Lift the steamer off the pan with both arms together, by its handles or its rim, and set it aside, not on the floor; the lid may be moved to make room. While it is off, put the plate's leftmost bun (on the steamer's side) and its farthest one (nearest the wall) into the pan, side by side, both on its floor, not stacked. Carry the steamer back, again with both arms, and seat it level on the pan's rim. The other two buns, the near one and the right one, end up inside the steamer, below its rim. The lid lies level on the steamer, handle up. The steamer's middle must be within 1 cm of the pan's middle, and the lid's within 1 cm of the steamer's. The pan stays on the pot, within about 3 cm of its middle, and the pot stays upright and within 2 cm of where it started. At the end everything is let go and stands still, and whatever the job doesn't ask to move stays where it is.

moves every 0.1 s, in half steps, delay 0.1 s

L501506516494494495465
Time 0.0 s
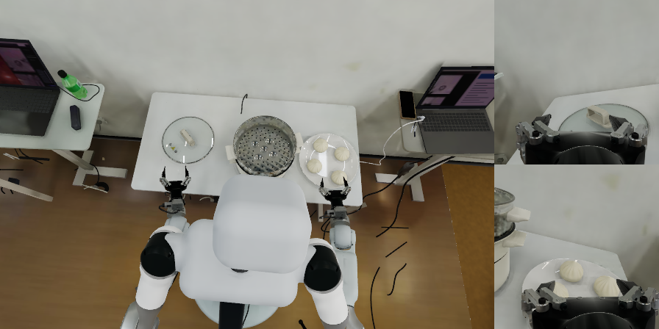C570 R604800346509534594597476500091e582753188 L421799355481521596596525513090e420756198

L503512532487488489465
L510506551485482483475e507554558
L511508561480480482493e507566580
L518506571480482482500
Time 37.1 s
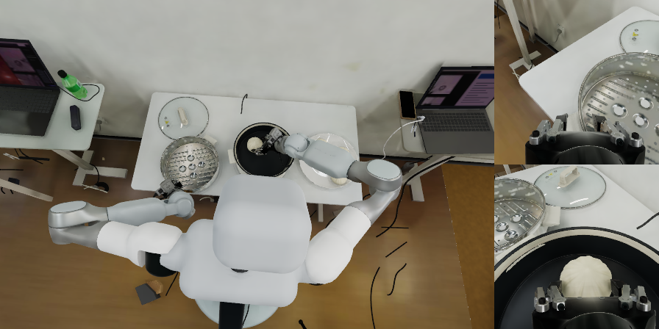C570 R513811388447577536556500583068e614709309 L411815338457577548575501566040e364717275

R494522497
R494520499
R494520499
R494518499
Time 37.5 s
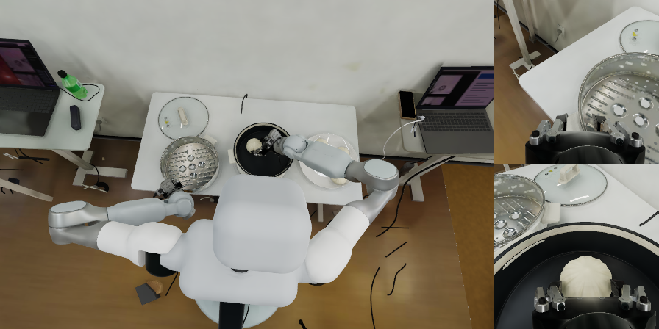C570 R513814388447577536556500583068e613711310 L411815338457577548575501566040e364717275

R496514496
R498508496
R498506498
R498506498
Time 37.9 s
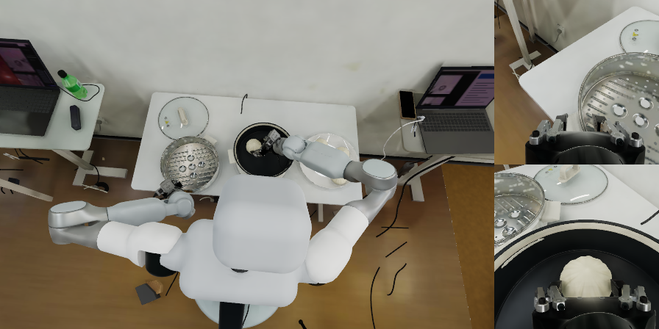C570 R512815388447577536556500583068e612712311 L411815338457577548575501566040e364717275

R498504498
R498504498
R498504498
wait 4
R500500500500500502524
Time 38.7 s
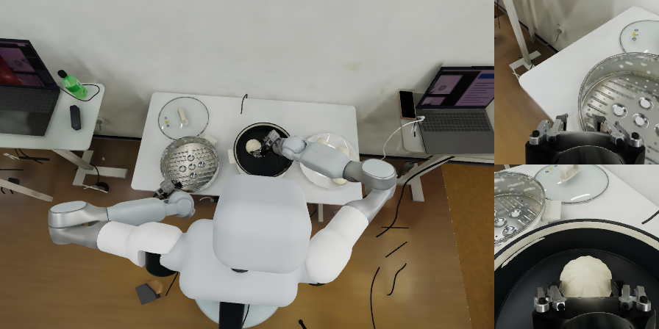C570 R512816388447577536556500583068e612712311 L411815338457577548575501566040e364717275

R500500500500500502524
R502500500498500500521
R504500500500502500507
hold
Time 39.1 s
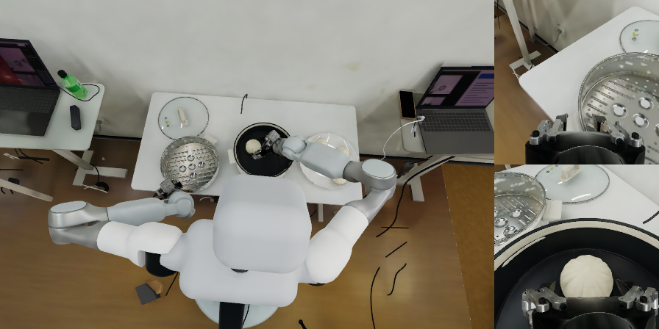C570 R512816388447577535556500583090e612712311 L411815338457577548575501566040e364717275

hold
hold
R510470495
R523442492
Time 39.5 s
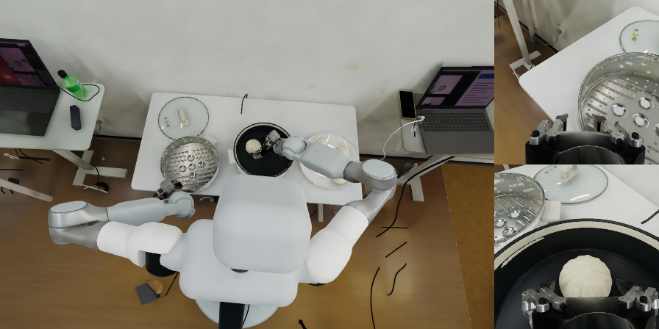C570 R512815387447577536556500583090e613711310 L411815338457577548575501566040e364717275

R546428500502504500500
R565432505502508500500
R573448506500510500500
R573456508502510500500
